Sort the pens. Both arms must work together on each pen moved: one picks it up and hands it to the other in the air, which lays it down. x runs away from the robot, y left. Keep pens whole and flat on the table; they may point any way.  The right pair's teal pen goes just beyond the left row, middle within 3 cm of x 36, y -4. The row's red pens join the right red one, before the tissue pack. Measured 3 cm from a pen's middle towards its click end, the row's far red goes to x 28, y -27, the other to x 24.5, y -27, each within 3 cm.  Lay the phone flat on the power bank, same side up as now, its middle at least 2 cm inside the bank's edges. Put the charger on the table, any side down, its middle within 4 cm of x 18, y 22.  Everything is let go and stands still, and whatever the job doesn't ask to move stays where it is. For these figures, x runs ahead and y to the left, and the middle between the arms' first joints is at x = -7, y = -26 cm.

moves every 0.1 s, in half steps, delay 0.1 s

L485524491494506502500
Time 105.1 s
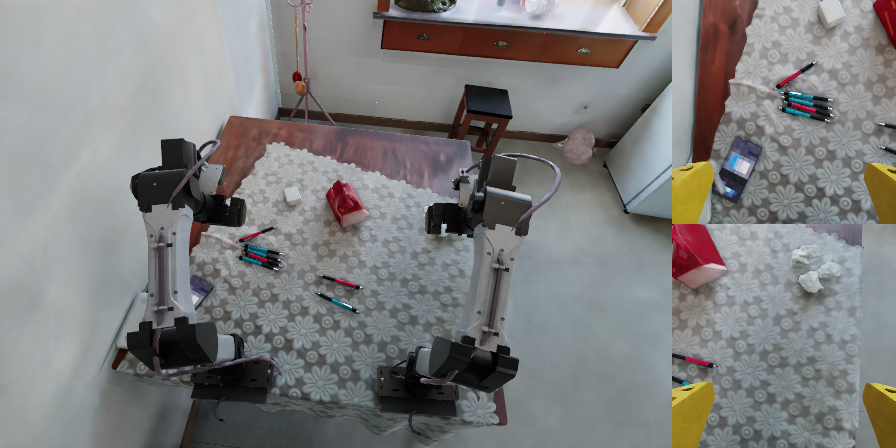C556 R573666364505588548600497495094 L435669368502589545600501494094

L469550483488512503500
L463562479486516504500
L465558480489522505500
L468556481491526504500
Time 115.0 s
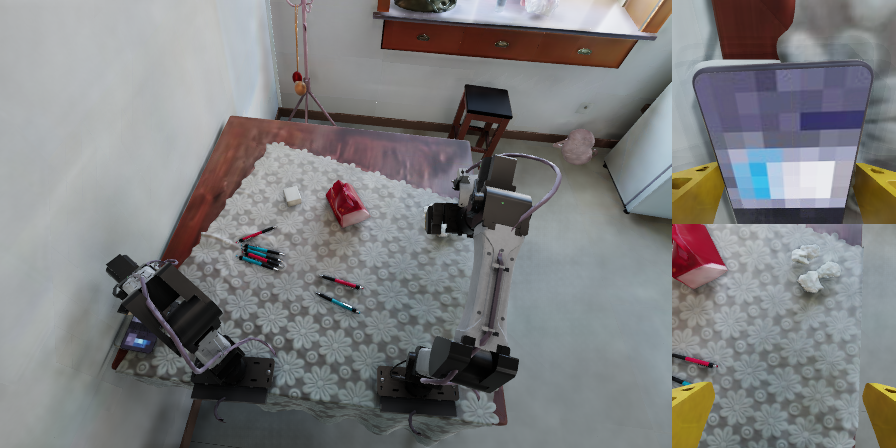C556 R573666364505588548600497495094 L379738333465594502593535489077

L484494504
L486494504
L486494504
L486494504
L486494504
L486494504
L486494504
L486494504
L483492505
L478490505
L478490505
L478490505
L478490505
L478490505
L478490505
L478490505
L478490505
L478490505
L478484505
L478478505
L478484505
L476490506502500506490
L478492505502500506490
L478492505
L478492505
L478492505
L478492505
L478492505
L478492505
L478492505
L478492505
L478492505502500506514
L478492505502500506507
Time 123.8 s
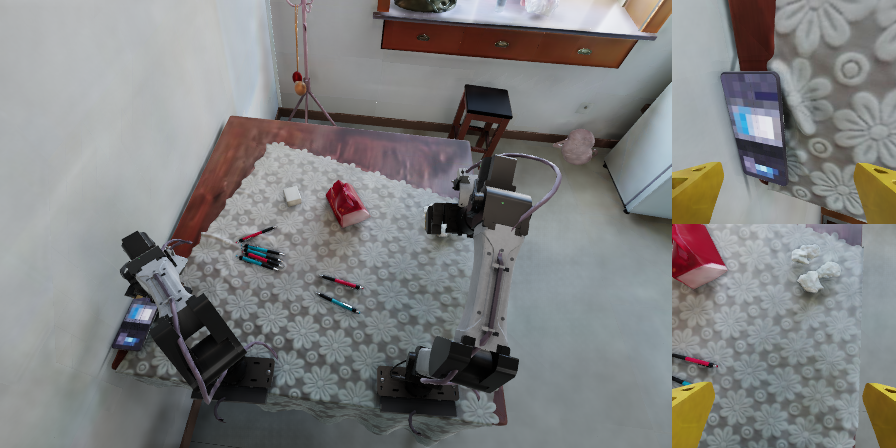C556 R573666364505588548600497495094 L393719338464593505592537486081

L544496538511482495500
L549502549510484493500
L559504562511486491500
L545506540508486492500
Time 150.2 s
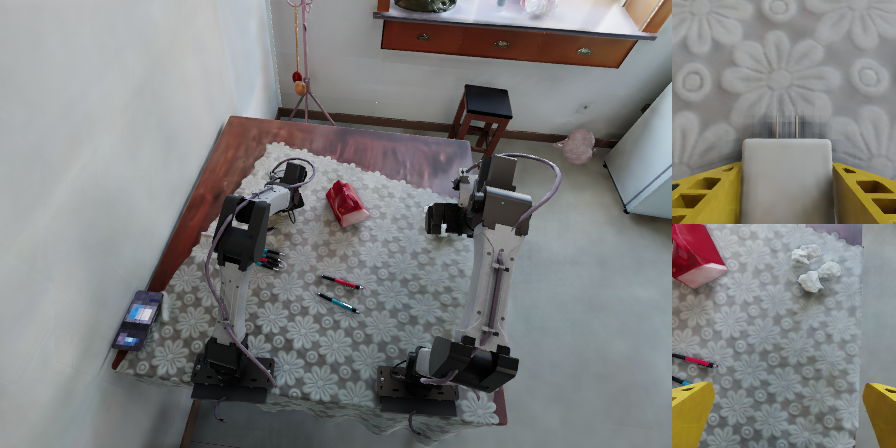C556 R573666364505588547600497495094 L461741432479582553592498539049

L499506492497500499460
L500504494497502499460
L499506492
L499506492
L499506492
L499506492
L499506492
L499506492
L499506492
L500506494
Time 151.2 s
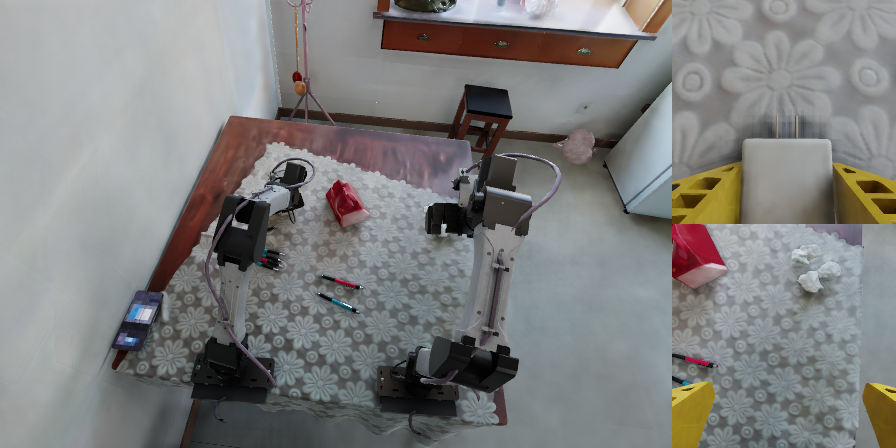C556 R573666364505588547600497495094 L461741432479582553592498539049

L498468496502500499490
L500430500506500498490
L484400487506498498490
L471372482507494497490
L455382476514492496490
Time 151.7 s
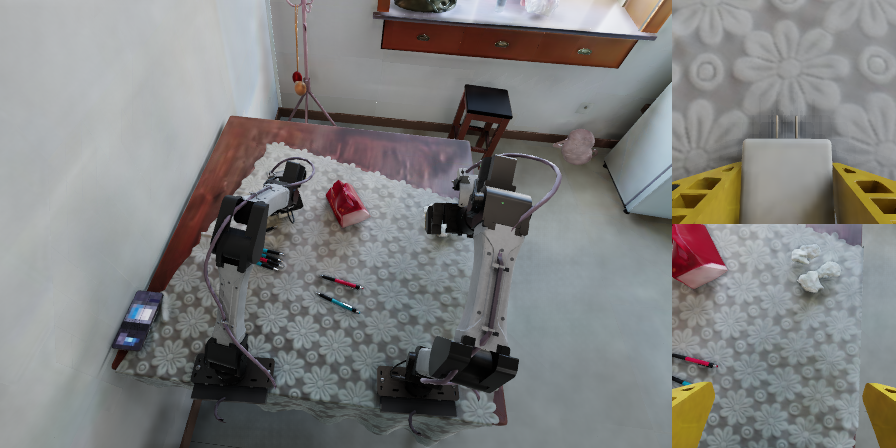C556 R573666364505588547600497495094 L460738428478584549592501539049

L438410467516490496490
L422450455510490498490
L444470469506494498490
L450472469504496498490
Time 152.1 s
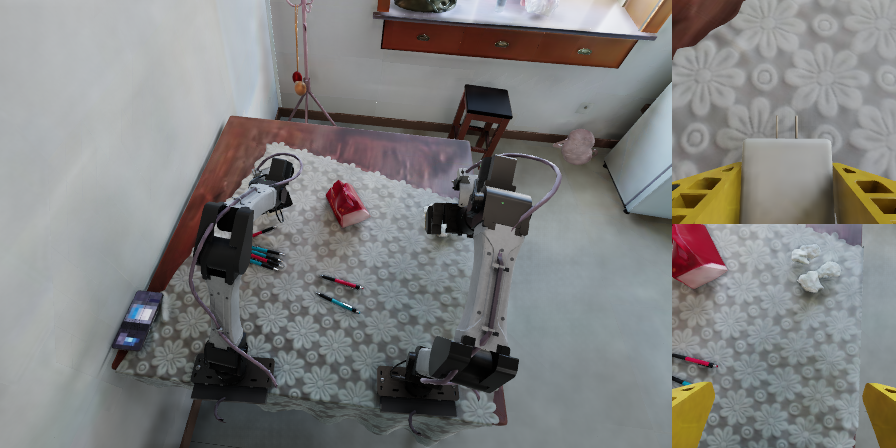C556 R573666364505588547600497495094 L451729421476583551590499544049

L449464467508498499490
L436460457508496499490
L448456474510498498490
L450460473508498499490
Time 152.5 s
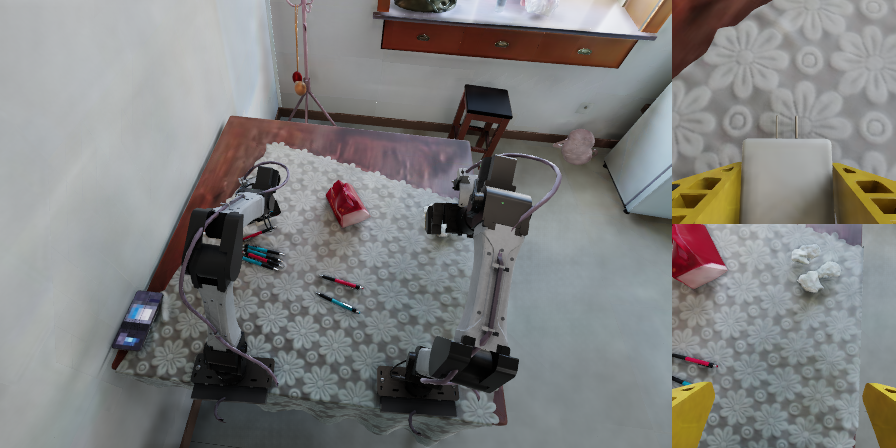C556 R573666364505588547600497495094 L443730414474584548588500547049

L447466468508500499490
L436470456506498500490
L452466473508500499490
L453468472509500501490
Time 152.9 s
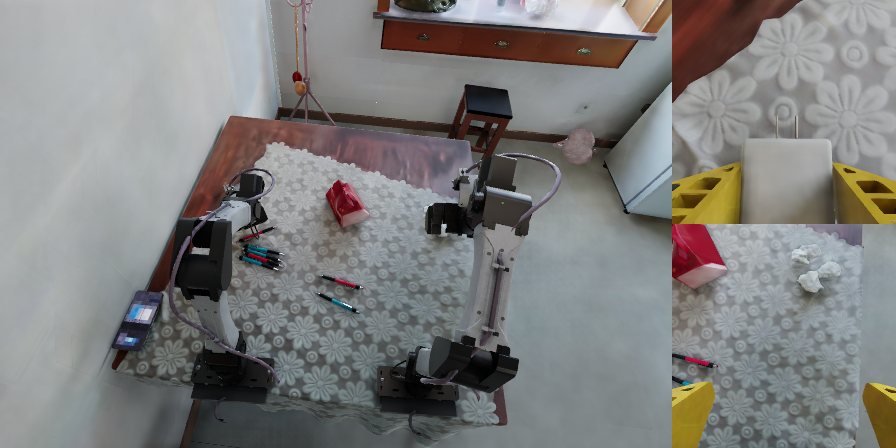C556 R573666364505588547600497495094 L434730406473584547587500550049

L451470466508500499490
L437474453506498500490
L452470473506500500490
L454470474507500501490
